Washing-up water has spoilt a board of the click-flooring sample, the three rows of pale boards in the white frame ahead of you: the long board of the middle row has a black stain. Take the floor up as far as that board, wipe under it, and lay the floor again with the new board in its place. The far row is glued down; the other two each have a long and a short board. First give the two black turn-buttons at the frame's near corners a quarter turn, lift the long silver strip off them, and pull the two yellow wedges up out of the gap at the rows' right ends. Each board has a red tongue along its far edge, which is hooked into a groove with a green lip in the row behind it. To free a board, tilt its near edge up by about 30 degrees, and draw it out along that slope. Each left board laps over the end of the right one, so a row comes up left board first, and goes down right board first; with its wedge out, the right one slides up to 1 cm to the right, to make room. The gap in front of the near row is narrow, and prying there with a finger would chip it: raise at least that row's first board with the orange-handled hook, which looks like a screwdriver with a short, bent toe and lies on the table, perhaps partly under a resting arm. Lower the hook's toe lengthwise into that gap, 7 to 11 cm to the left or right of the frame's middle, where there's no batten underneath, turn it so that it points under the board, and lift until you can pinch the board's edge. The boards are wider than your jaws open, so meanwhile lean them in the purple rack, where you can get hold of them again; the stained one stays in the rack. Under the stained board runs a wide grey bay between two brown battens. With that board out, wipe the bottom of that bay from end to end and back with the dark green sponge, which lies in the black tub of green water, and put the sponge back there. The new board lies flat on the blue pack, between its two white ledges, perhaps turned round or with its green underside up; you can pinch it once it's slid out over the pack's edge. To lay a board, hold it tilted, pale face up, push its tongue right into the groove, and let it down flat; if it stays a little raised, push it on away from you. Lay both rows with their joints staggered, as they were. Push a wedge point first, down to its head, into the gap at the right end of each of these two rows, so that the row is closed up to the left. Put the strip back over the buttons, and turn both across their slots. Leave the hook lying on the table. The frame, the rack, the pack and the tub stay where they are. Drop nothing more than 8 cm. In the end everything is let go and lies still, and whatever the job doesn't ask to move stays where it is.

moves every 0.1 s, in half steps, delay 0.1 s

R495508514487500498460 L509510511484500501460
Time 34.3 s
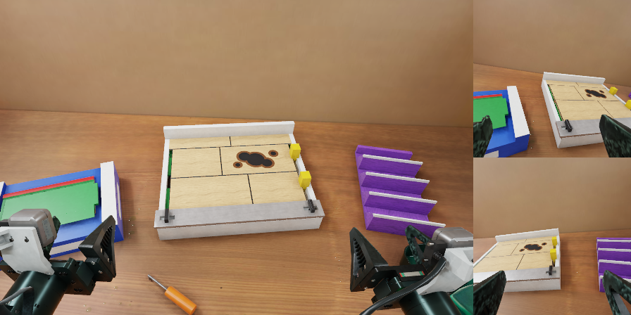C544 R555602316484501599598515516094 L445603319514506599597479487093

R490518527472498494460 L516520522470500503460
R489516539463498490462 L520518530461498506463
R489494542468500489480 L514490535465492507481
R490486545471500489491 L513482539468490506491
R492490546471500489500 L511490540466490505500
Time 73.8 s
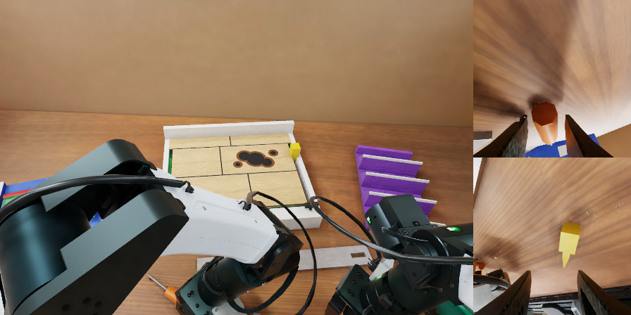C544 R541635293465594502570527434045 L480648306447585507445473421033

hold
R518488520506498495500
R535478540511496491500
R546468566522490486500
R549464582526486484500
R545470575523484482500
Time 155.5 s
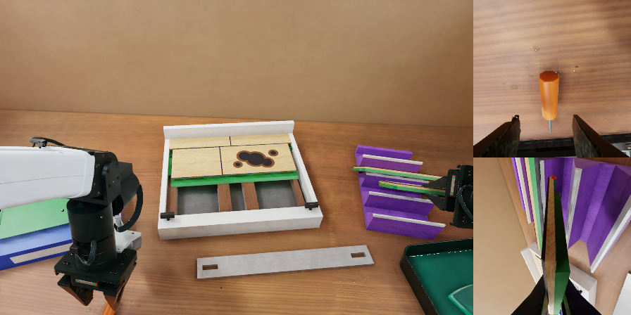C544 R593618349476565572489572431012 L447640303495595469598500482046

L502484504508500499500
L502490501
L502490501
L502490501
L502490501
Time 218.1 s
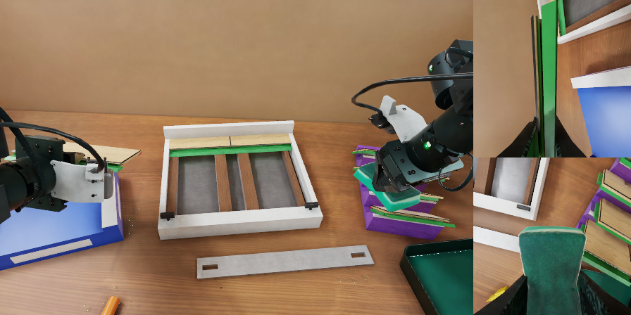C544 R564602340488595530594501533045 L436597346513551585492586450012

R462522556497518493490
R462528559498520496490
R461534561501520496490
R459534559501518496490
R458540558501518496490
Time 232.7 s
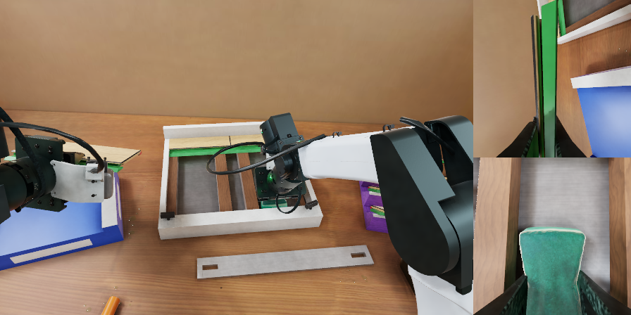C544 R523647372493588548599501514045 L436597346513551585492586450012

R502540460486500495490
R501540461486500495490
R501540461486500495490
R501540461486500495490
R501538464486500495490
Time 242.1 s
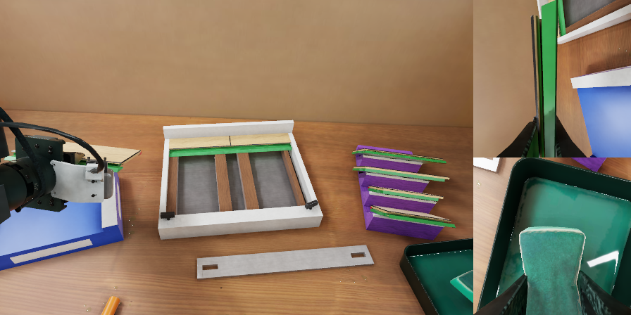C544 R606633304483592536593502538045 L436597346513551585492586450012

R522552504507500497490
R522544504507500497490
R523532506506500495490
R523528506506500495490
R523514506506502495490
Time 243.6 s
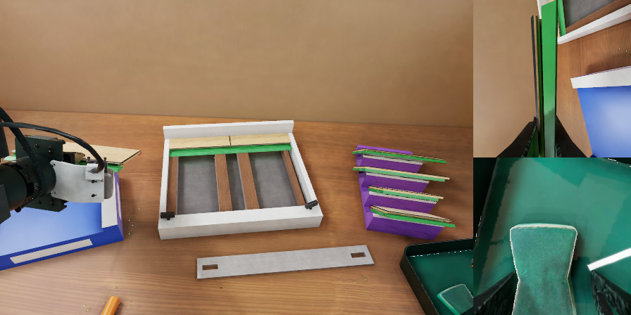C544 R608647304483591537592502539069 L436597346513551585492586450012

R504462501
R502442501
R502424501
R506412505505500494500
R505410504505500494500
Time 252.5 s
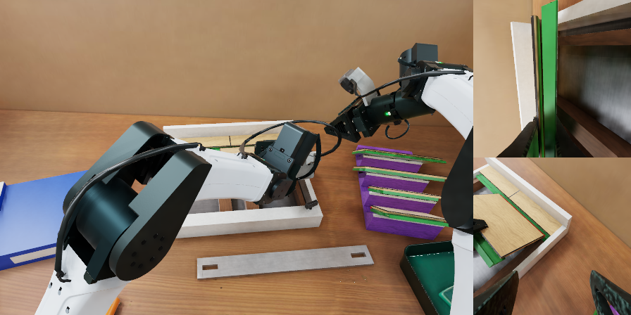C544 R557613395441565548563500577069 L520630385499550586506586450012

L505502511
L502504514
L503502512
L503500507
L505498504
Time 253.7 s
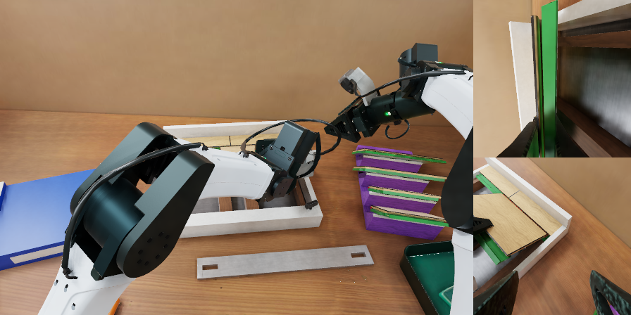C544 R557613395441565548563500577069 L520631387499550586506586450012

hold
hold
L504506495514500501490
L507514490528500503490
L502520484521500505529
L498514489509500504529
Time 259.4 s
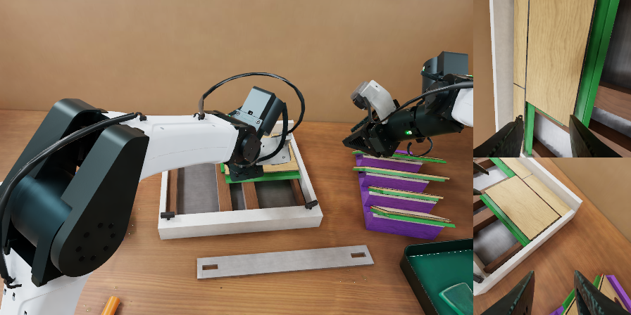C544 R562609376450569553561485578039 L505626380506575566521564426040

R551496433516498467500 L442436505491502461500
R551498433516498467500 L442434505492504460500
R549498436516498467500 L443432503492504460500
R549502436515498466500 L442434505492504460500
R547506438513498465500 L443436503493504458500
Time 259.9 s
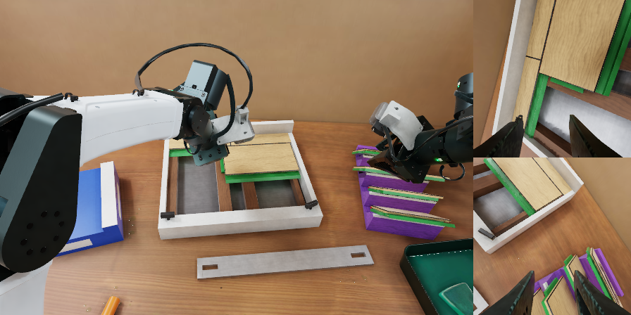C544 R570608361462571560555465576039 L488620382517578560535552422040

R545508441512500467500 L447438501495506459500
R546512444510500465500 L444440502493506458500
R547514442509500464500 L444440502493506458500
R545516449506500467500 L449438505497506460500
R545518451506500465500 L451430514501506458500
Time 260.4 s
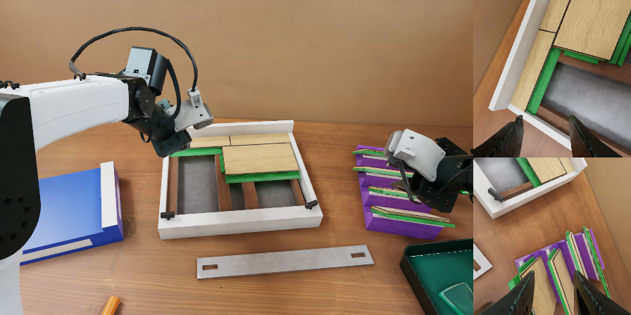C544 R576608348477572565545449573039 L471619383529580552548534419040

R546522454506500465500 L449426520503506458500
R542524456505500466500 L450432521504506461500
R542528459503500465500 L449448520503506462500
R544532460501500464500 L446464520499508460500
R541532463500500466500 L453474518499508464500
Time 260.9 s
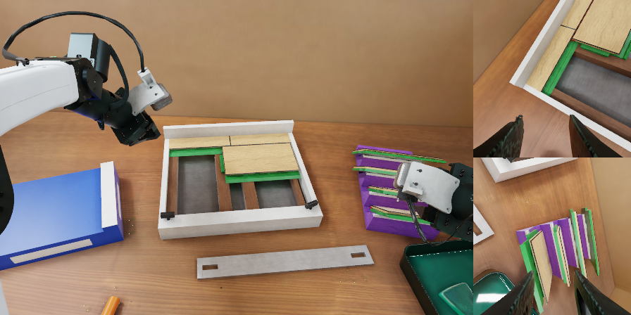C544 R582611338491572569532437570038 L456613385543576550558519421040

R542536469499500464500 L451478519501508464500
R540536475497502463500 L459474519505510466500
R536534481497502470500 L473472517506510472500
R534536495496502475500 L477474515508510476500
R530538507496502478500 L485474514508510479500
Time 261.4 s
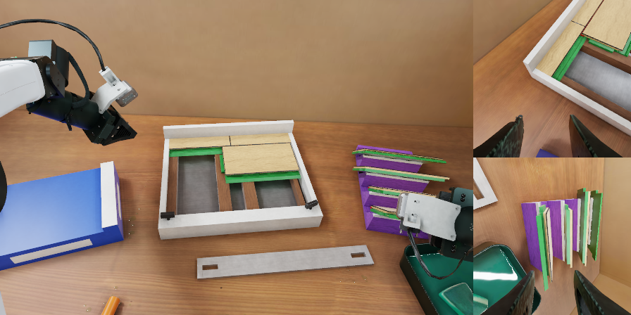C544 R588616333505571570517430569038 L443615387554571545562503422040

R524538508495504484500 L489474515510508483500
R517544507490504490500 L495474514509508487500
R513540509491504496500 L502470511510508490500
R509538511492502497500 L505468511511508491500
R506536512493502500500 L505470511513506492500
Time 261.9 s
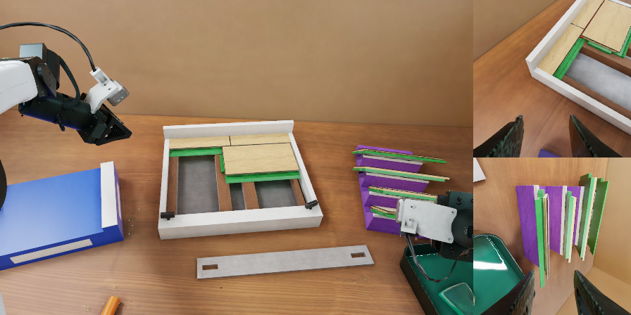C544 R592619335513569571512428568038 L441615387558568544562498421040

R505536511493500500500 L503472510512506494500
R505534511494502501500 L503474510510506493500
R503534510494502501500 L501476508509504494500
R501530506493502503500 L501484506505504496500
R500528503493502503500 L502494501
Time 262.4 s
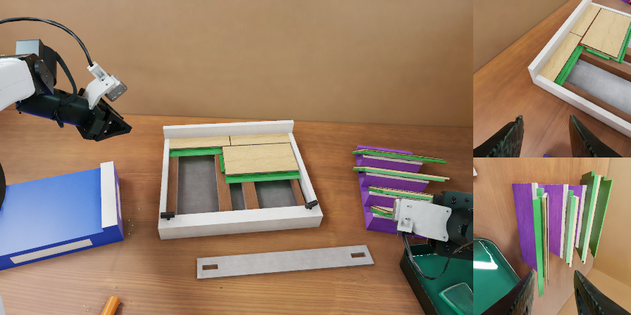C544 R592622337513569571511428568038 L441612388561565546560500420040

R502522501493502503500
R500522500493502503500
R500522500494502501500
R500520500494502501500
R502516501
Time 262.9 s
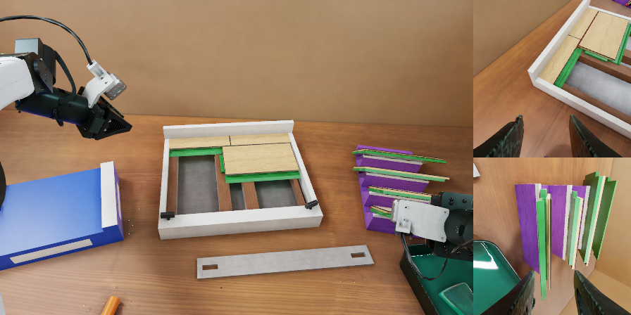C544 R592623337513570570511429569038 L442612389562564545559500419040

R503510500
R502504501
hold
hold
R500508507
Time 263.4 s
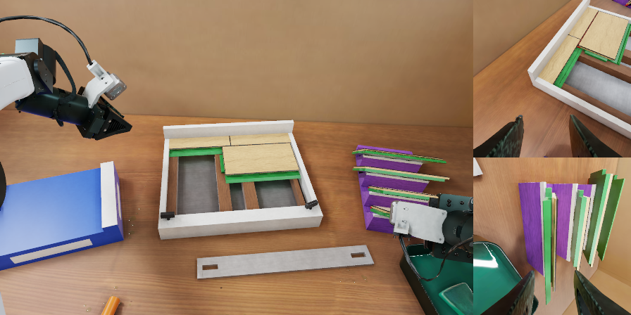C544 R592625337513571569511430570038 L442612389562564545559500419040

R499516514
R500522517
R500524517
R500516510
R500514510
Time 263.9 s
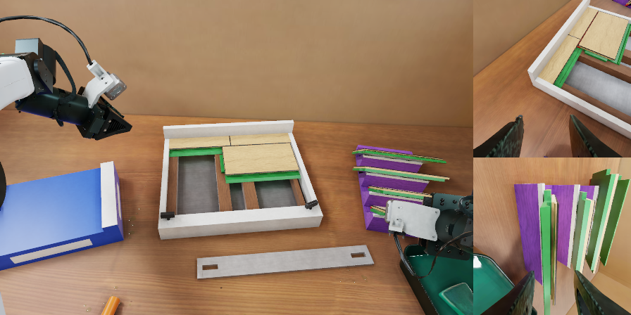C544 R592628341513571569511430570038 L442612389562564545559500419040

R502510511
R502514511
R502514511
R502512511
R502512511
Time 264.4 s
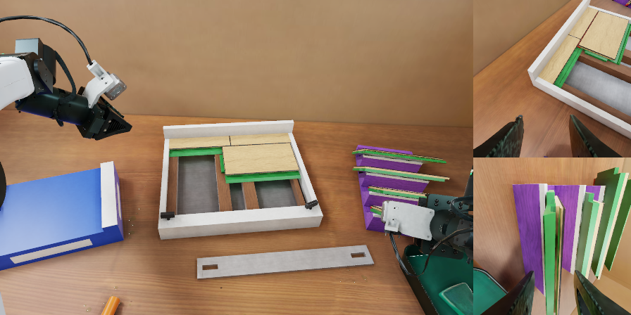C544 R593631343513571569512430570038 L442612389562564545559500419040

R501508508
R501504506
R502498504
R500496503
R500498503
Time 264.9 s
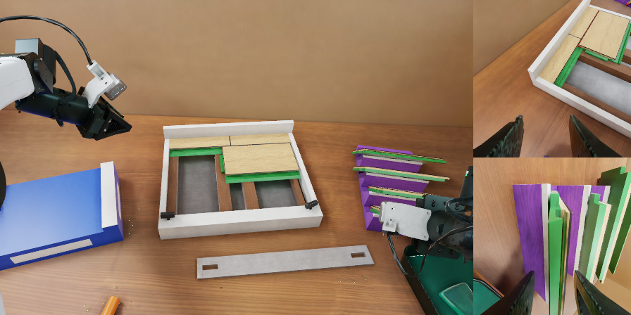C544 R593633344513572569512430571038 L442612389562564545559500419040

R500496503
R500496503
R500498503
R500498503
R500496503
R502496504
R502496504
R502496504
R502496504
R502496504
R502496504
R502496504
R502496501
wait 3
R502498501500500500468
R500498500500500500468
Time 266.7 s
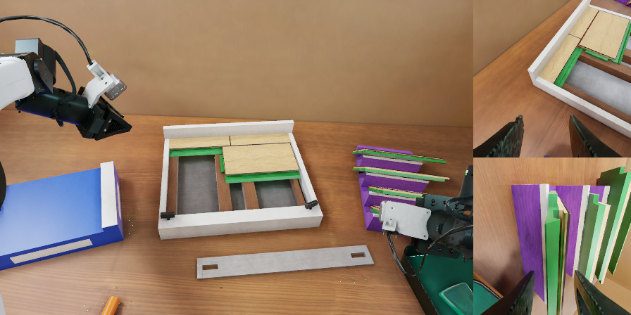C544 R593633344513571569512430571029 L442612389562564545559500419040

R500498500500500500487
R501500498500500500495
R501500498500500500495
R501500498500500500495
R500488490504500498490
R497474483508500496490
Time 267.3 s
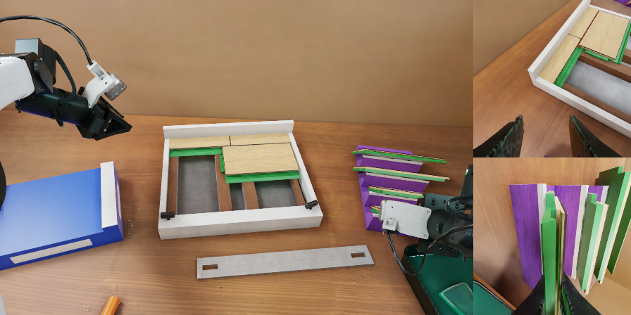C544 R593633344513571569512430570012 L442612389562564545559500419040

R494456471515502493490
R491446461520502492490
R490442449524502490490
R488438442527502490490
R490444449524502490490
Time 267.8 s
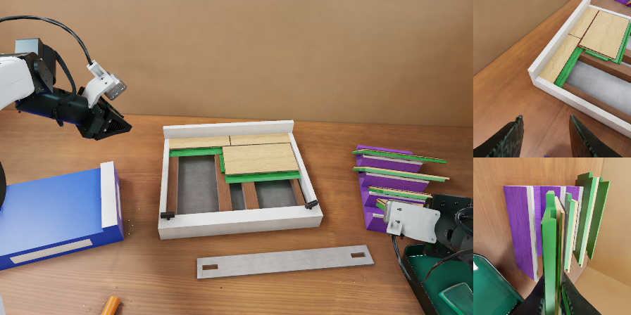C544 R591623339517562577509421561012 L442612389562564545559500419040

R492454460520502492490
R494484474510502497490
R495504479
R476500495499498502490
R455484504
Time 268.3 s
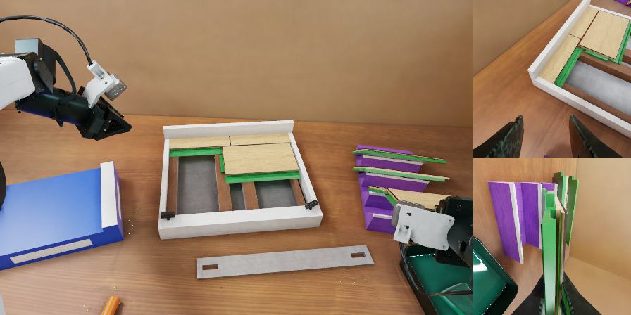C544 R590614334520552583505415552012 L442612389562564545559500419040

R437466516500496503490
R434446526506498502490
R448436531512502501490
R446442530510504503490
R443452528508504503490
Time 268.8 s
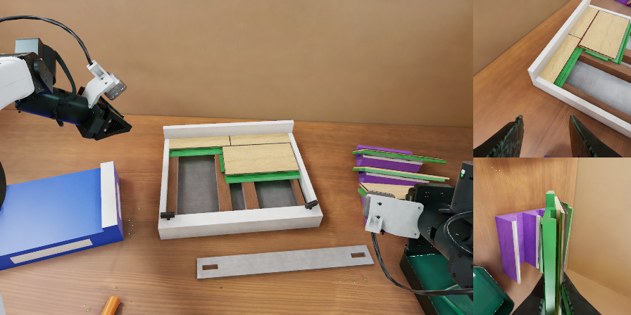C544 R577610337514554583502416554012 L442612389562564545559500419040

R438456531508502503490
R437464533505504504490
R435470532504504505490
R434470533504504505490
R461476523505506504490
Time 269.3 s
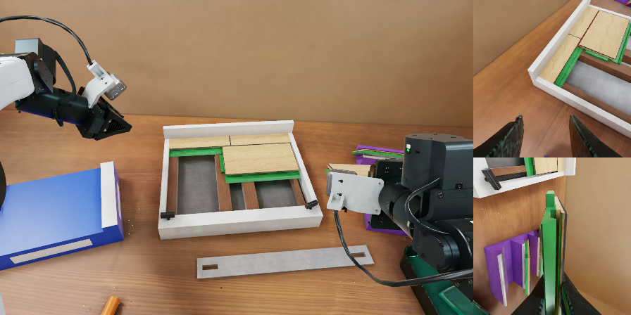C544 R560603344509553585500415553012 L442612389562564545559500419040

R459478522505506504490
R448480527505504504490
R428476534505500504490
R454482523505502504490
R455482524505504504490
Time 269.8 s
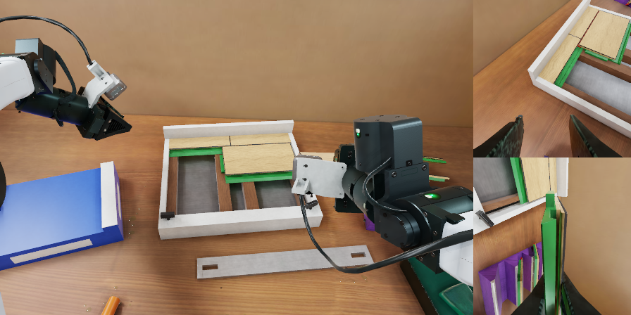C544 R547601349506552585500415553012 L442612389562564545559500419040

R447484528505504504490
R427484536505500504490
R451486524505502504490
R452488525505502504490
R443488530506502505490
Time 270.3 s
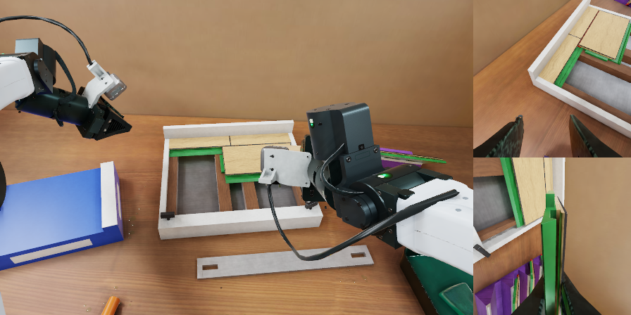C544 R535601354504553585499415553012 L442612389562564545559500419040

R424490536506498505490
R447492526506500505490
R448492527506502505490
R440492531506502505490
R423496535506498505490
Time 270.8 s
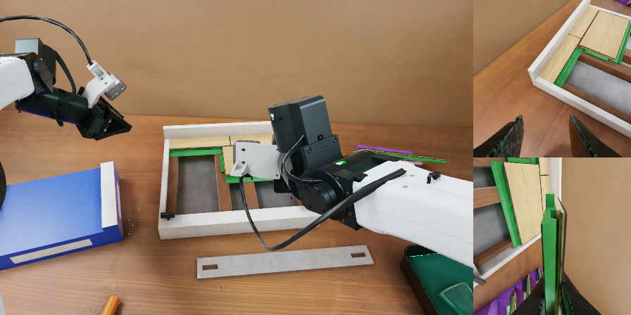C544 R524602359501552585498415552012 L442612389562564545559500419040

R447498526505500506490
R448500524505500506490
R442500529506500505490
R423504535506498505490
R444504523
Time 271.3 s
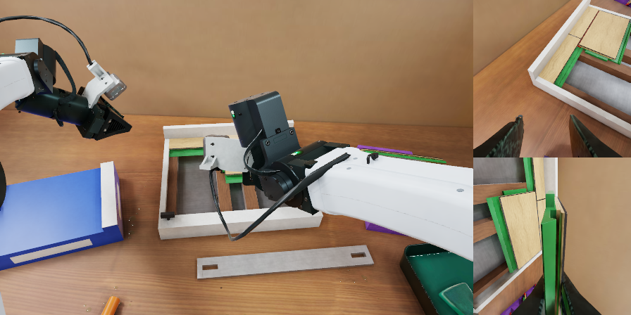C544 R510604365497551586497414551012 L442612389562564545559500419040

R448508524505500504490
R442506529506500505490
R425512535505498506490
R420524531504498505490
R423528531504498505490
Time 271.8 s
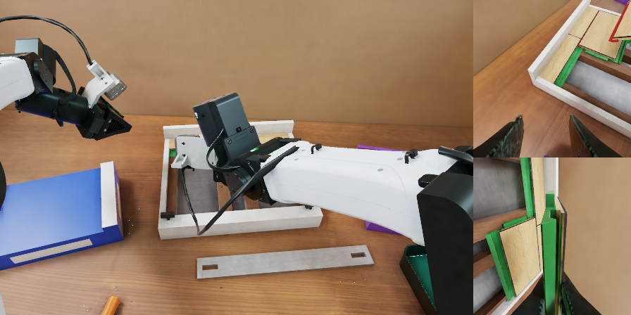C544 R498608370494551586496414551012 L442612389562564545559500419040

R436524527504498505490
R444526526505500504490
R448526527506500505490
R461520519505500504490
R472526514
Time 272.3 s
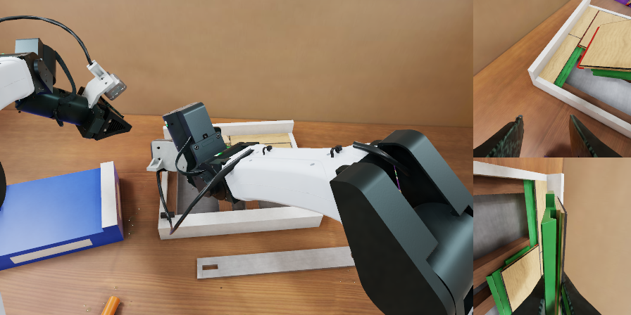C544 R484616376490550586495414550012 L442612389562564545559500419040

R478522516
R480520518504502505490
R485522517
R489518515
R492514514
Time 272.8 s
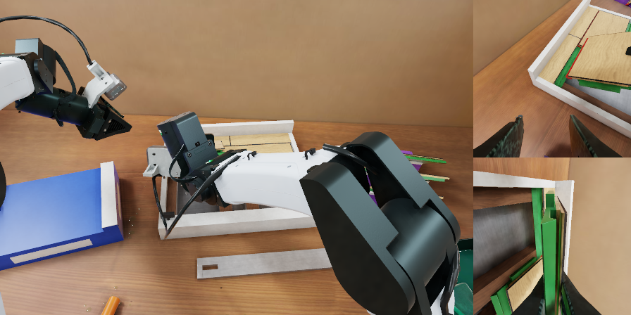C544 R481622378490550586495414550012 L441612389562564545559500419040

R495512514
R497512515
R497514515
R497514515
R496510512
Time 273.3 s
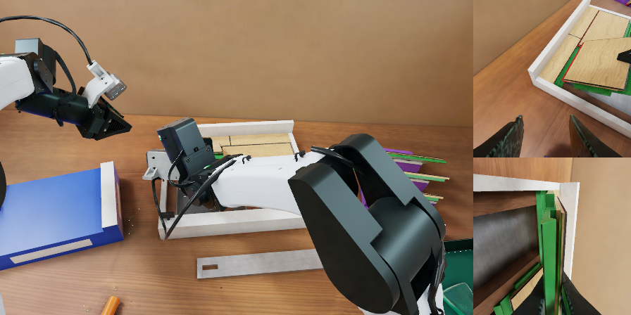C544 R480625379490550586495413550012 L441612389562564545559500419040

R496502509
R496498509
R496496509
R497496508
R497498508
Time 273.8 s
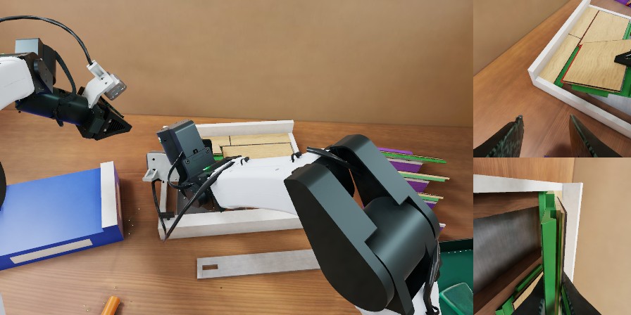C544 R480626380490550586495413550012 L441612389562564545559500419040

R498500506
R499502504
hold
hold
hold
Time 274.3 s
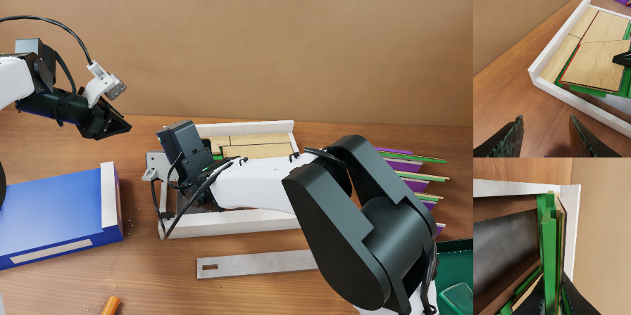C544 R479626380489549586496413549012 L441612389562564545559500419040

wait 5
R500508500500500497490
R501518498
R501518498
R502522497496500495490
R504524495495500494490
R504526495495500494490
R504520495496500495490
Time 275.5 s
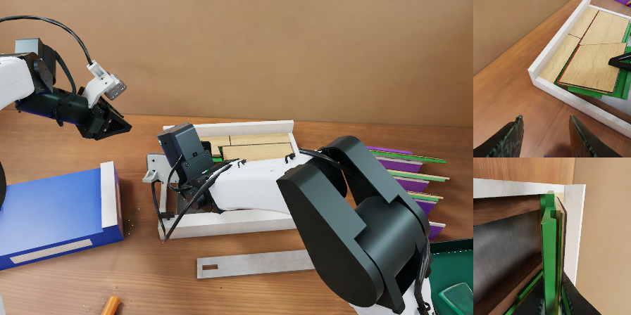C544 R479629381489550586496413549012 L441612389562564545559500419040

R504512495
R504506495
R504506495
R504506495
R505504496
R508504499
R510502500498502496490
R512500501
R512500501
R510500503
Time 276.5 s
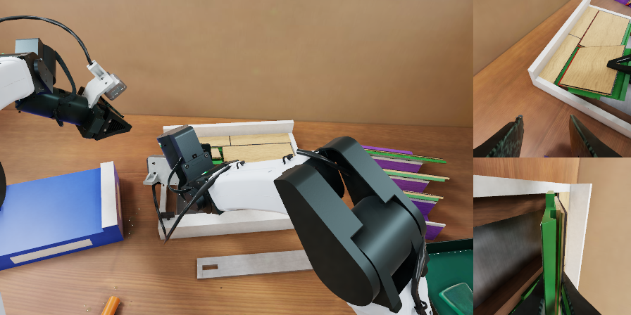C544 R479630381490551586495414550012 L441612389562564545559500419040

R512500501
R510500500
R512500501
R510500503
R509500501
R509500501
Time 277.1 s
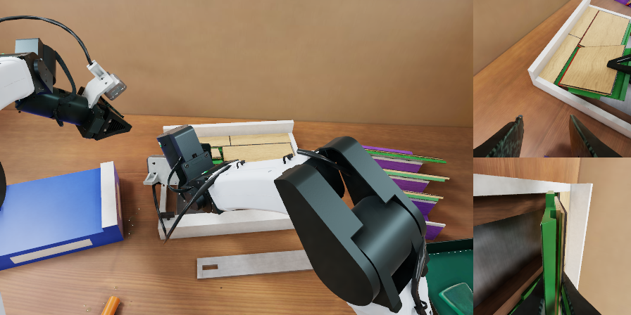C544 R480630381490551585495414551012 L441612389562564545559500419040

R509500501
R507500500
R507500500
R506500499
R506500499
R504500501
R506500499
R503500500
R503500500
hold
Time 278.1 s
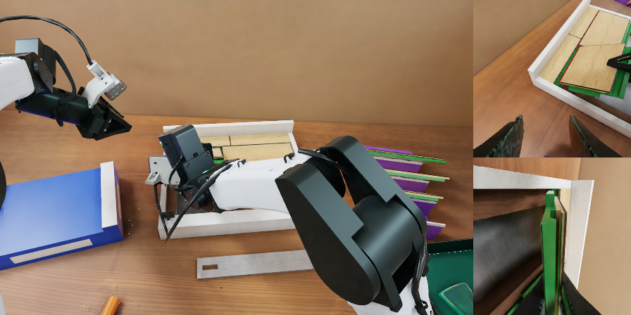C544 R481630381491551585494414551012 L441612389562564545559500419040

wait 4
R500506497
R500512497498500499490
R498512496
R498510496
R498510496
R498510496
R500508500
R502504501
R502504504500500500490
R504502508503500500490
R503504512
R503506517504500501490
R496506512
R495506511
R494508508
